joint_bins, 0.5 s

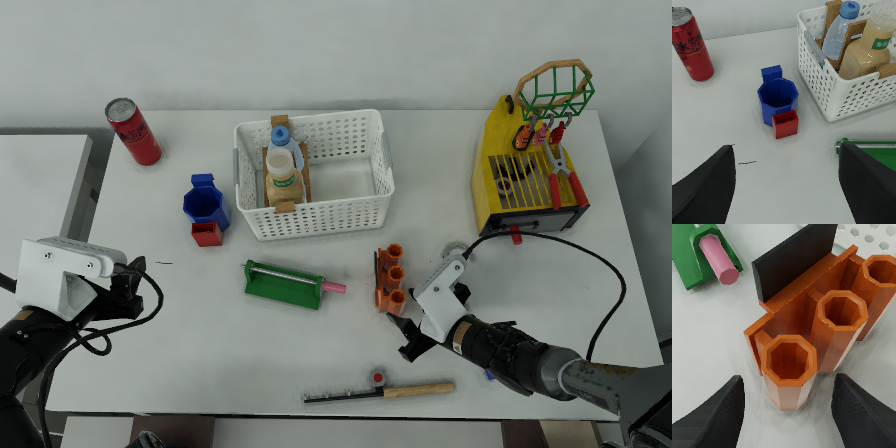R joints 36 92 -21 -20 -28 10, 249 -75 51, 52 55 -65, 73 -69 0, 47. L joints 42 46 -42 -51 64 65, 237 309 268, 80 -16 -57, -21 -98 -1, 56. Camera 3 14 854, 44 3 -90, 2 -100 -3

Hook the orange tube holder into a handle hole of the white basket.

130 142 121 136 121 122 134 128 128 128 128 128 128 161
